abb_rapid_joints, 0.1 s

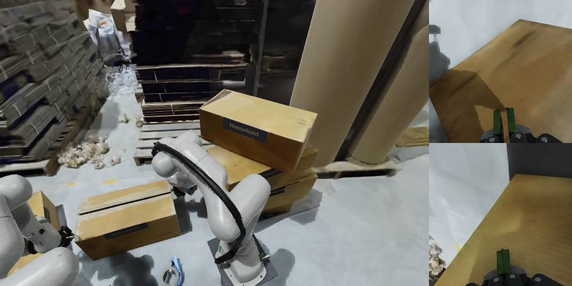R joints 25 73 -12 -93 143 152 -21, 605 -164 215, 50 34 -80, -86 13 -49, 1. L joints 21 67 1 -102 -99 147 54, 524 444 217, 41 -40 -82, 78 -31 55, 9. Camera -319 -70 1403, 69 -31 -65, -41 -91 -1
T_ROB_R: MoveAbsJ [25.4,72.6,-12.3,-92.8,142.6,152.0,-21.4], vmax, fine, tool0;
T_ROB_R: g_MoveTo 0.5;
T_ROB_L: MoveAbsJ [21.1,67.1,0.9,-102.2,-98.9,147.2,53.7], vmax, fine, tool0;
T_ROB_L: g_MoveTo 8.5;

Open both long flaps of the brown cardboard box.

T_ROB_R: MoveAbsJ [24.1,72.3,-12.7,-93.9,141.2,150.8,-21.4], vmax, fine, tool0;
T_ROB_R: g_MoveTo 0.0;
T_ROB_L: MoveAbsJ [18.3,67.7,4.5,-97.8,-83.2,143.3,31.1], vmax, fine, tool0;
T_ROB_L: g_MoveTo 16.5;
